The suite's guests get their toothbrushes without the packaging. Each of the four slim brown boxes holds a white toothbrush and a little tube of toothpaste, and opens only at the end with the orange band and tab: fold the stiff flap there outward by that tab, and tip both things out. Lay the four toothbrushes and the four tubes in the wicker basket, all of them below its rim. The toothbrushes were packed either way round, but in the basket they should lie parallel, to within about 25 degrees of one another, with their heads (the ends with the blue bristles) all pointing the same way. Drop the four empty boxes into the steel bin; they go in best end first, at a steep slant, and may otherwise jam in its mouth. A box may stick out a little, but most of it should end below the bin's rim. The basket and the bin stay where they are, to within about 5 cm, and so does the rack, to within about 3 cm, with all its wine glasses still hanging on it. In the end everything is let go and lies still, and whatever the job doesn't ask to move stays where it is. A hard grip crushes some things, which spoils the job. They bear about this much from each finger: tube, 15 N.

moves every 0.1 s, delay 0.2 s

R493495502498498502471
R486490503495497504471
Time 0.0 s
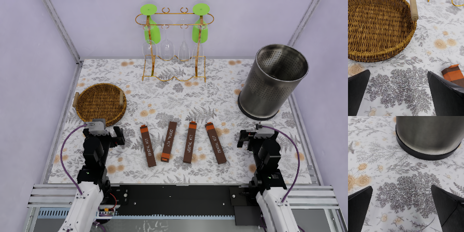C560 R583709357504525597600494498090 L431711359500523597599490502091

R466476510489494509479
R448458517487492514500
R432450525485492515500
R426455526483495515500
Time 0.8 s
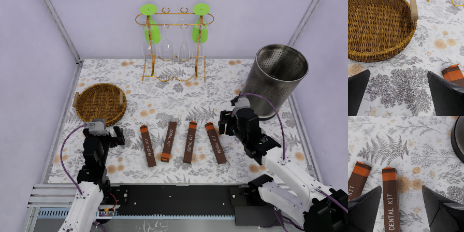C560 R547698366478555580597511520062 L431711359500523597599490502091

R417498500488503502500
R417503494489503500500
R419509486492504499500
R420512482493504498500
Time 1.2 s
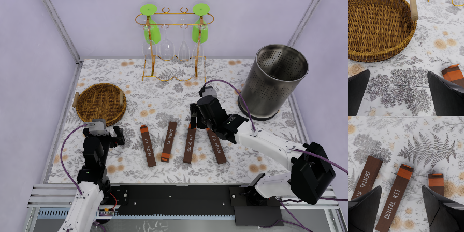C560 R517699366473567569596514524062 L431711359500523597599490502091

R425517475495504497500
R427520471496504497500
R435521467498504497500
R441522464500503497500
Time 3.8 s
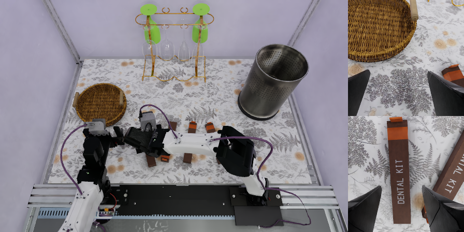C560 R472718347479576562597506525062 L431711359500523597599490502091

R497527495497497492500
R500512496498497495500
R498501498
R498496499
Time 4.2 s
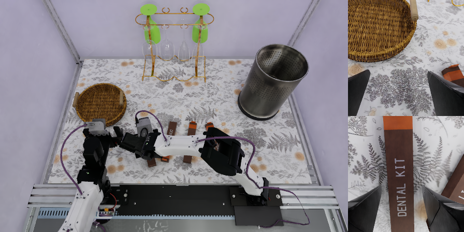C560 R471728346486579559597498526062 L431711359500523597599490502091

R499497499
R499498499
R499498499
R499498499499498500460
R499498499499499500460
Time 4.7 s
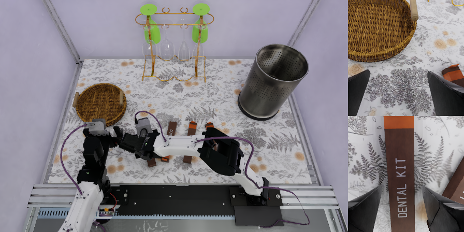C560 R470728346485579559596498527062 L431711359500523597599490502091

R499498498499499500460
R499498499499500501466
R499499499499500501466
R499499499499500501466
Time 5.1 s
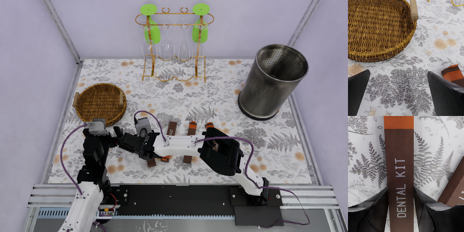C560 R470728346485580559596497528035 L431711359500523597599490502091

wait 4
R502491502 L502498500497501499489
R505483504 L504496500493501498489
R516463511496493496490 L509489499483503496492
R526443518493485491490 L515477500475505493500
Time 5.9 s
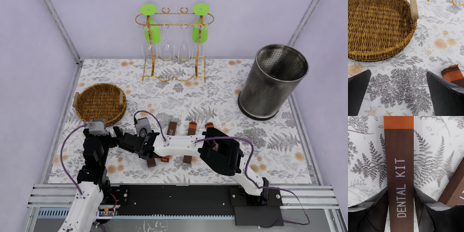C560 R470728345485580558596498528035 L431712358500526597599490503081

R541431529486467484490 L521468500468506490500
R551427538481452480490 L525473495461507487500
R560442537481436484490 L527482489454506486500
R565461530481425489490 L529486483450504485500
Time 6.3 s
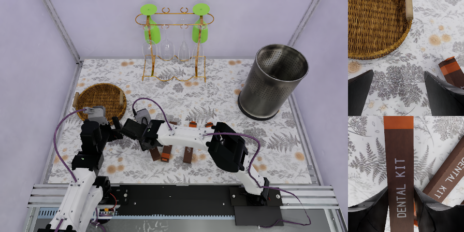C560 R475716351484586548590494543034 L434703361504545589599486502080

R566484520482418496490 L534486479447502484500
R558491518483415505490 L539483476446500484500
R549496520492417519490 L556485480447497484500
R544499523498421531490 L569489483447495486500
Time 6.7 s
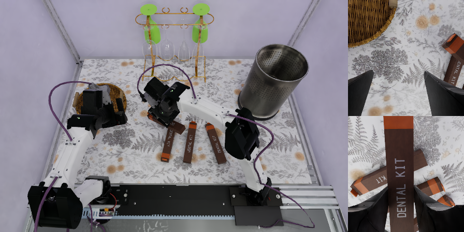C560 R497705366473596512545501589034 L443695363517581556596474509080

R535505517502435533490 L580501488460495490500
R526507509505448531490 L580508493473495493500
R510501498505464524490 L561508494485494496500
R495492493505477517490 L544501499492493497500
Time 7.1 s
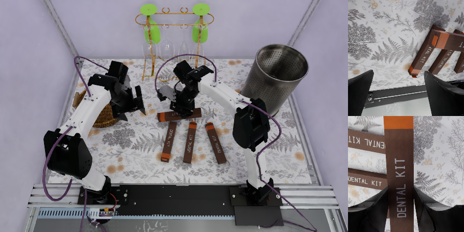C560 R512708376453587487489509599034 L466695365525595519594472519080

R487487488503485512490 L523495503497493498500
R490489489501491509490 L509493504499494498500
R494490490500495507490 L503493502500496499500
R496490491500497505490 L502493502
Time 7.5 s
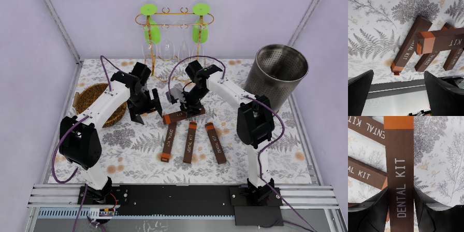C560 R511708377447582481472503596034 L477697364526596514593472525080

R497492492499498504490 L502493502
R498494494 L501494502
R499499496 L501494501
R501503497 L500497500
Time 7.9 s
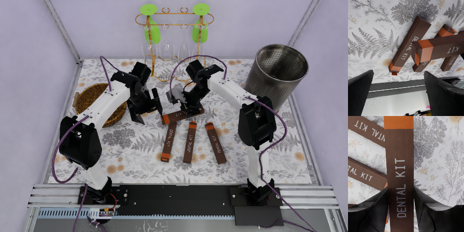C560 R510705375443580480469501595034 L477696365526596514592471526080

R502504498 L499498499
R501503499 L499499498
R501502499 L499500497
R501502500 L499501498
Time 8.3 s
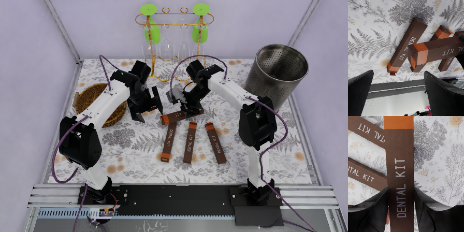C560 R510705374442579479468502595035 L477695365526595515592470526080

R501502500 L499501498
R501502500
R501502500
hold
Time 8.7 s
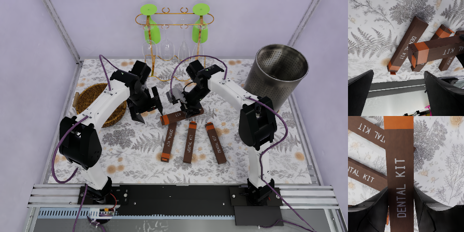C560 R510705374443579479468502595034 L477695365526595515592471527080

R501502501
R501502501
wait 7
L503508501497500501500
L507516502494500502500
L507523502492500503500
L507528502491500504500
L504518503494500502500
L503507503
L498500501500499500500
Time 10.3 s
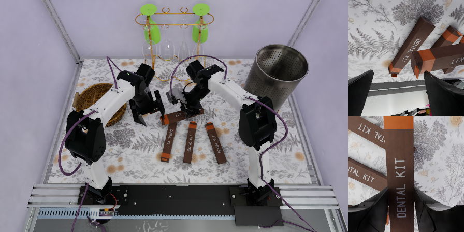C560 R510705374443579479468502595034 L478703365523597506593477528080

L493499499500497500500
L485500496499496501500
L479500492499494501500
L474500490498493501500
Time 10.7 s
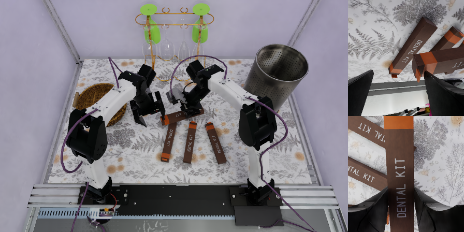C560 R510705374443580479468502595034 L479703364523597505593476529080

L472500491498492501500
L476505493497493502500
L480510494495494503500
L486518496493496504500
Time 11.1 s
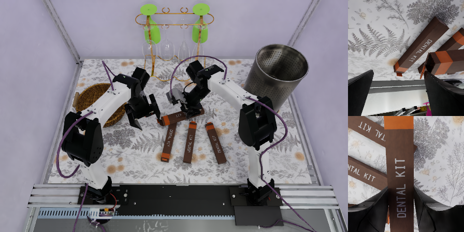C560 R511706374444580479468503595034 L473704361522597504591478535080

L491524498491498504500
L496529500489499505500
L499532501488500505500
L499523502492500504500
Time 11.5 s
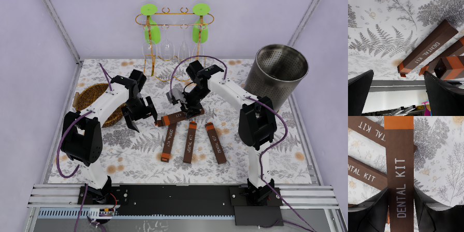C560 R511706374444580479468503595034 L470709360520598498591483538080

L500510503497500502500
L496494503502499500500
L492486502505498499500
R498501507505500498490 L487466500513497497500
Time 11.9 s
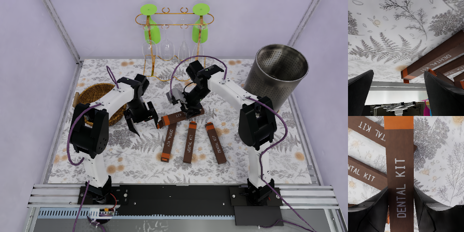C560 R511706374444580479468503595034 L470715360517598490591488539080

R498503513509499495490 L483446499520495494500
R498509531521498486490 L473442499526513494488
R498514547531496478490 L466448501528530496488
R495503547534495469490 L460476498523551502491
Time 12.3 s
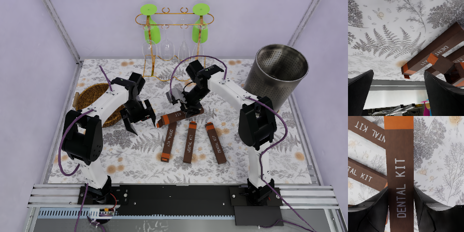C560 R510706376445582483468499595034 L467703359522597505590478538078

R496488541534495462490 L458498496519563508500
R500475529528497462490 L459509496518571511500
R507470514521499463490 L460508495519575510500
R518478504513502469490 L463503497520575508500
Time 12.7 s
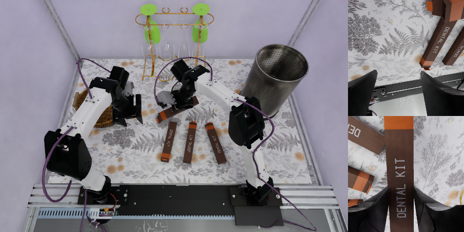C560 R503706388468595507459480589034 L454699359524596515597478489069

R525487501507503474490 L465500499521573507500
R527494498503504480490 L473499500518560505500
R522495500503503486490 L481500500514548503500
R516496499502502490490 L491499501509531501500
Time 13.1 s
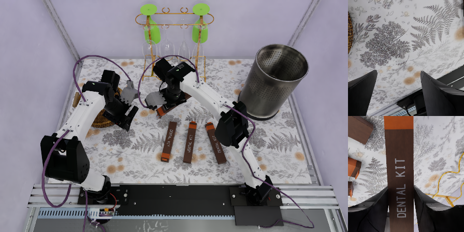C560 R502701389485598515454480586034 L444700358525596515576490435069

R512495499503502493490 L497498501506519499500
R509495500503502494490 L501498500503511498500
R508495501503501495490 L502498499502506497500
R514495503502501496490 L509498502501505497500
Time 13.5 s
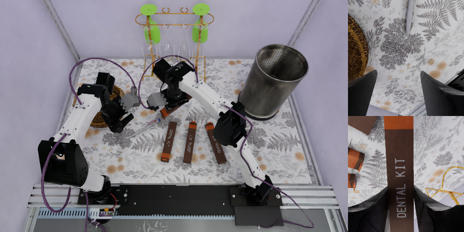C560 R506701389492598515454483587034 L439701359526595515552499415069

R519496505502500499490 L515499505501505497500
R535498511500500502490 L534500515501507497500
R550496516500500506490 L550501525501509497500
R560488525502500510490 L568502539501510497500
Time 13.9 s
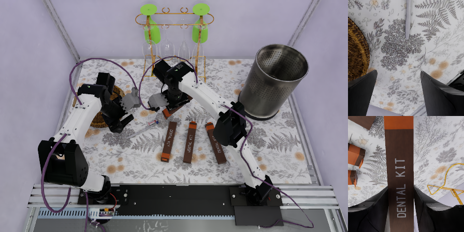C560 R509704388497599514454486588035 L441701359527595514549499413069

R562487527502498512490 L575503547502509497500
R556485528503496514490 L573503547502507498500
R551485525503494515490 L568503544502506498500
R540484520503493514490 L551501534502503498500
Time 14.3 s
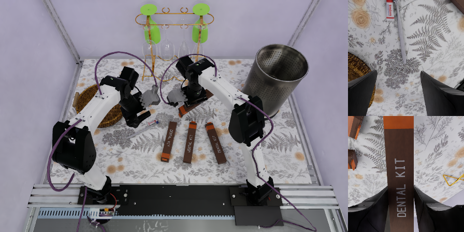C560 R532704395493599511461487591035 L463703369530595508534497406069

R531484515503493512490 L536500525502501499500
R512484508503492509490 L518499514
R499486502503492507490 L510498509
R492486499503493506490 L504499506
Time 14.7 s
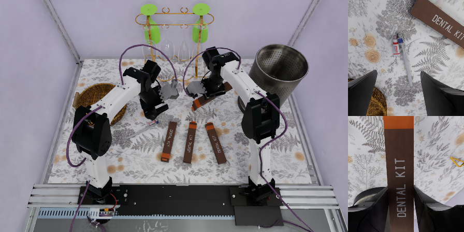C560 R547703401486598511462485591035 L476704377532594508529498404069

R493486498503495506490 L503500505
R494486498503496505490 L503500505
R494486498503496505490 L503500505
R496487499503497504490 L503500504
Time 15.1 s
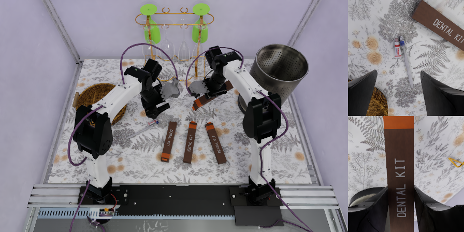C560 R546703401484598510460484590035 L476703378532594508530498405069

R497491499502498503490 L502501502
R499497499
R500503500
R501506500
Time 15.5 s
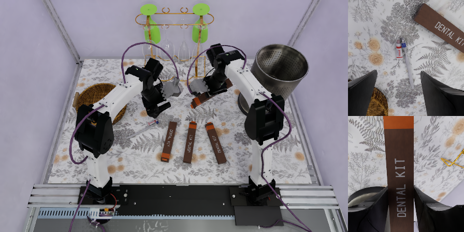C560 R544699401480597513458480588035 L477703379532594509531499405069

R502505501
R502504501
R501503501
R500503501
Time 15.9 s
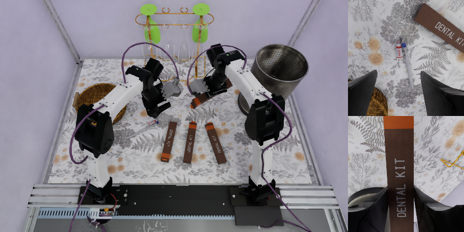C560 R544699401479597512457480588035 L477703379531595509531499405069

R500503501
R501503501
R501503501
R501503500
R500503500
R500503500
R501503500
R501503500
R501502500
R500502500
R504494499502504500490 L497503498500499500460
R507486497505507502490 L494507496501497501460
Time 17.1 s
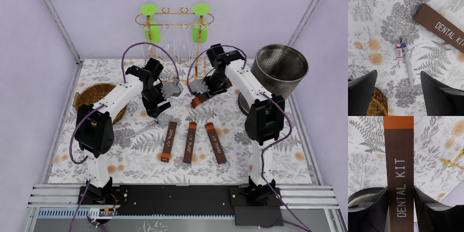C560 R544699401479597513457479588035 L477703379531595509531499405069

R517462493511517505490 L485518488502492502467
R525433489519525509490 L476529481503487503495
R534401489529534514490 L471531479505484503500
R538384489534539517490 L474526485509483502500
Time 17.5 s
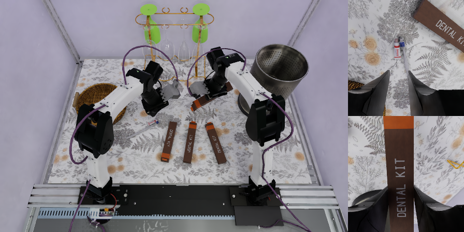C560 R547699398480597514465479591035 L473711374527596506535496406025

R539385489534541520490 L483520497510486501500
R539395489532541522490 L488519503508488501500
R540406489529540525490 L494518509504492502500
R541408488529539528490 L495520508501494502500
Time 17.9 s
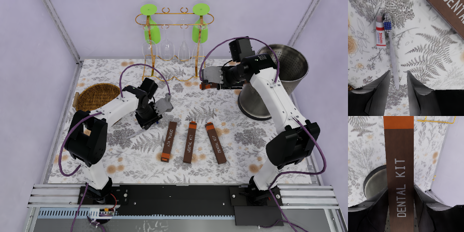C560 R557665393476581553503446584035 L467720367522597511545500411025

R544408494534538534490 L496522505498495503500
R546406499540537540490 L495525503496496503500
R545417508543536542490 L496521502497497503500
R542427516544533542490 L497515503498498502500
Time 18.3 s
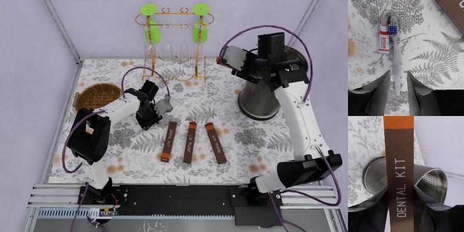C560 R571643389482558579546434559035 L467725368519598510548499412025

R535439524544527540490 L497508504
R534445528544523538490 L498504504
R534446527545519535490 L498502505
R532441523547516533490 L498501505
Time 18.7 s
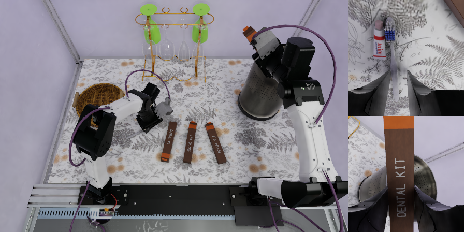C560 R583634394495527596580444520035 L466729367517598506549497413025

R530439519549512530490 L498501505
R529439516549510528490 L498501505
R528446515547507524490 L498501504
R527455517545504522490 L498501503
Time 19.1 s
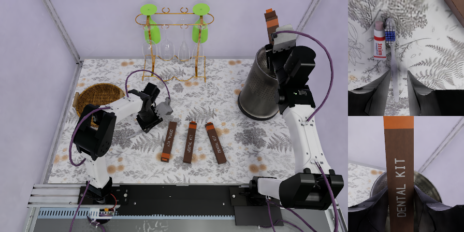C560 R592631403506497600594466493035 L466729368517598507549498413025

R525474520539503519490 L498501501
R523487521535503517490
R516490515529502512490
R511488508524502508490 L499501498
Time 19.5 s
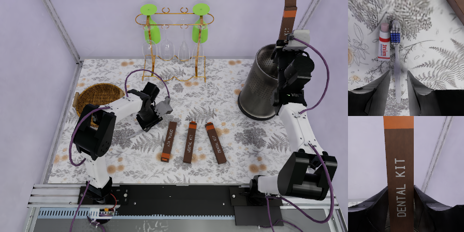C560 R600632412514472595598488482035 L466729369517598509550499413025

R508478497520502505490 L499501498
R506471491517502503490 L499501498
R505471490514502502490 L499501498
R505478491510502502490 L499501498
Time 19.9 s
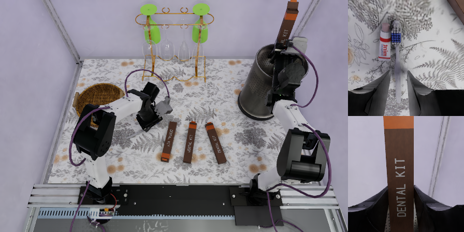C560 R601635417516462591598496481035 L466729369517598509550499413025

R506483493508502502490 L499501498
R506485494507502502490 L499501498
R505487494506502501490
R503491496504502501490 L499501498
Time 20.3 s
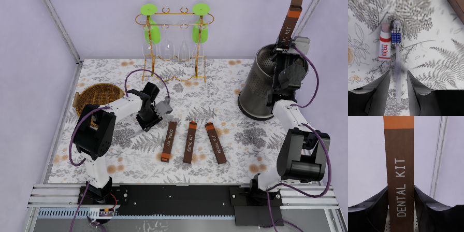C560 R602631416517457589598497480035 L466729369517598509550499413025

R501495498
R500498499
hold
hold
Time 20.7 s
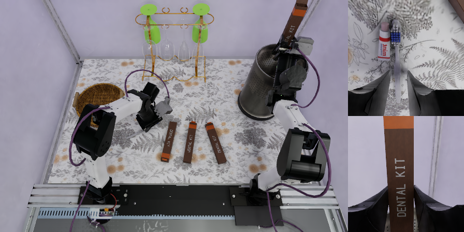C560 R603629415519454587598499478035 L466729369517598509550499413025

R498500500
hold
L500501500
L500502500
L500502500
L500502500
L500502500
L500502500
L500502500
L500502500
hold
L500502500
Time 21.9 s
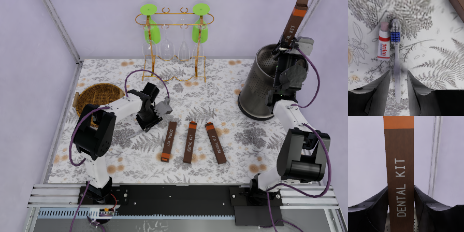C560 R603630415519454587597499478035 L466729369517598509550499413025

R500498499
R500498499
R499498499
R499498499
R499498499
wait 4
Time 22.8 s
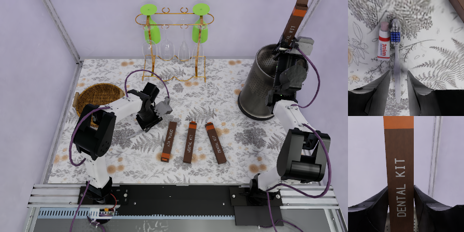C560 R603629414519454587597499478035 L466729369517598509550499413025

hold
L500501500
L500500500
L500500500500500500475
L500500500500500500475
L500500500500500500484
L500500500500500500491
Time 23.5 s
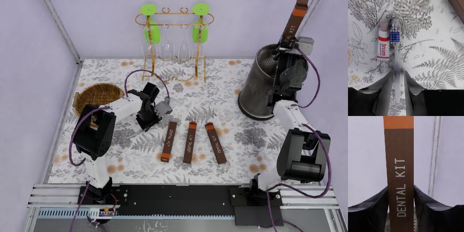C560 R603629414519454587597499478035 L466729369517598508550499413009

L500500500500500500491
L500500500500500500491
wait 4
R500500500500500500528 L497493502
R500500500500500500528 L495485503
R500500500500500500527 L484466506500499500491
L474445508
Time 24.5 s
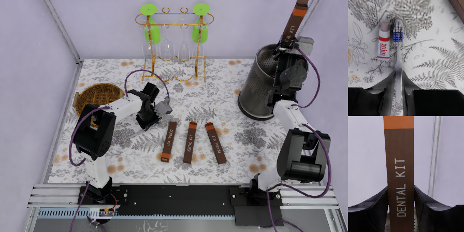C560 R603629414519454587597499478059 L465729369517598508551499414009

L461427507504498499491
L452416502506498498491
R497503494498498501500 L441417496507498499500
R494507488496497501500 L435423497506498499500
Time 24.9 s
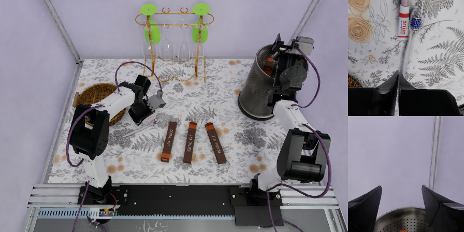C560 R603629414519454587597499478061 L454717372516598510556499417000

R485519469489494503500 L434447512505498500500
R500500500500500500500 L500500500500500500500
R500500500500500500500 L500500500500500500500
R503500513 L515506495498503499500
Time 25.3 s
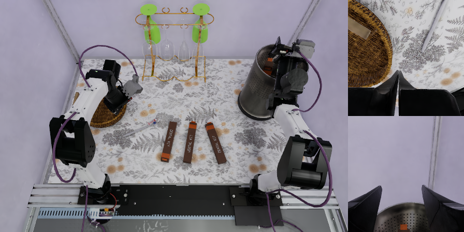C560 R601629407518456588598499479061 L433700376513597519565506424000

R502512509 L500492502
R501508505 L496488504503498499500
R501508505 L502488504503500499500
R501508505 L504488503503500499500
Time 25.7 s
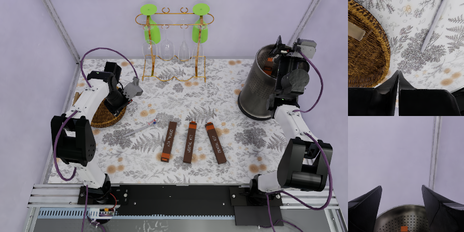C560 R602627409518454587598499479061 L437705373513598514562503422000

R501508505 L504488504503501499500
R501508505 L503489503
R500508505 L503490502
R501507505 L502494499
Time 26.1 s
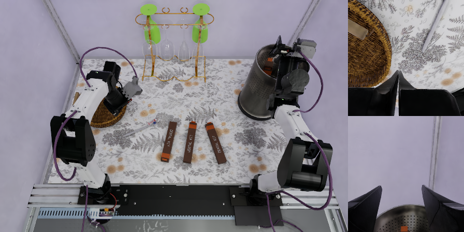C560 R602627409518454587598499479061 L437703374514598516563504422000

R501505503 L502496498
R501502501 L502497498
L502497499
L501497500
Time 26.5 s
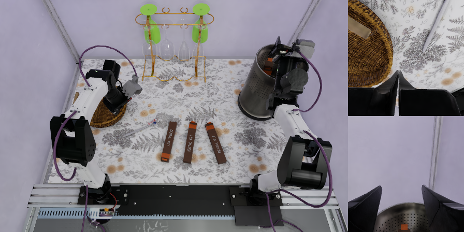C560 R602629411518455588598499479061 L437702374513598516563504422000

L501497500
hold
hold
hold
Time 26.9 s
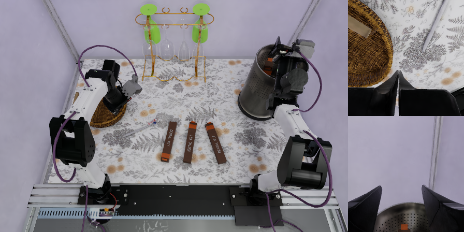C560 R602629411518455588598499479061 L437702374514598516563504422000

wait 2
L506500499502501499540
L512500497504503498540
L530499491510508496540
L546499486515512494512
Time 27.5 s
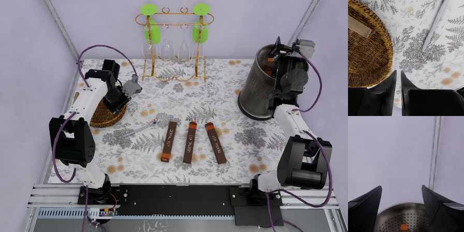C560 R602629411518455588598499479061 L437701374515597518562505422038

L557499484519515492508
L561497489521515490500
L548499497518511491500
L536502503514507492500
